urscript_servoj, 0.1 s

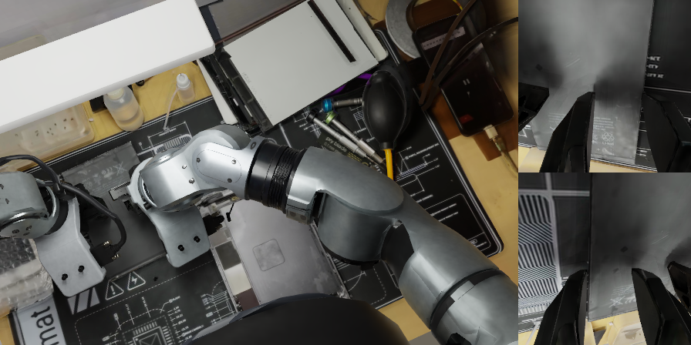R joints -79 -2 51 47 -72 -42 49, 314 82 27, 24 29 -93, -15 95 25, 29. L joints -98 49 -117 39 31 -53 -15, 310 154 24, 5 -17 -98, -5 98 -17, 31. Camera 108 9 700, 26 -10 -96, -36 -93 0
servoj([-1.3731, -0.0398, 0.8917, 0.8173, -1.2547, -0.7374, 0.8472]) # right
rq_move(164) # right
servoj([-1.7045, 0.8532, -2.0359, 0.6806, 0.5352, -0.9226, -0.2639]) # left
rq_move(158) # left

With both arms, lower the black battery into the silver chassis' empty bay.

servoj([-1.3812, -0.0446, 0.8778, 0.8062, -1.2449, -0.7368, 0.8477]) # right
rq_move(165) # right
servoj([-1.7195, 0.8556, -2.0222, 0.6851, 0.5184, -0.9300, -0.2573]) # left
rq_move(160) # left
